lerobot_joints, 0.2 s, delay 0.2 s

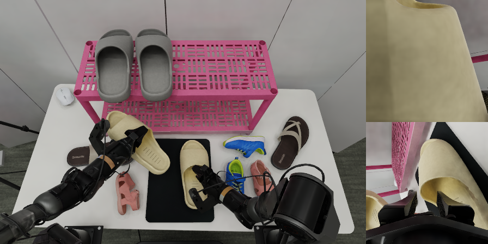R joints 57 105 -10 16 -58 -91, 214 -64 83, 64 57 -52, -38 -35 -86, 35. L joints -32 72 -22 1 -20 -70, 293 130 210, 77 -47 -43, 16 -52 84, 75. Camera 2 -3 866, 46 -1 -89, 0 -100 1
{"right_j1.pos": 57.2, "right_j2.pos": 104.9, "right_j3.pos": -10.4, "right_j4.pos": 15.6, "right_j5.pos": -58.5, "right_j6.pos": -90.5, "right_grip.pos": 35, "left_j1.pos": -31.7, "left_j2.pos": 72.0, "left_j3.pos": -22.0, "left_j4.pos": 1.0, "left_j5.pos": -19.9, "left_j6.pos": -69.9, "left_grip.pos": 75}

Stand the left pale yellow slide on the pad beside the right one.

{"right_j1.pos": 58.2, "right_j2.pos": 95.1, "right_j3.pos": -12.0, "right_j4.pos": 17.7, "right_j5.pos": -44.0, "right_j6.pos": -79.2, "right_grip.pos": 45, "left_j1.pos": -31.7, "left_j2.pos": 72.0, "left_j3.pos": -22.0, "left_j4.pos": 1.0, "left_j5.pos": -19.9, "left_j6.pos": -69.9, "left_grip.pos": 35}
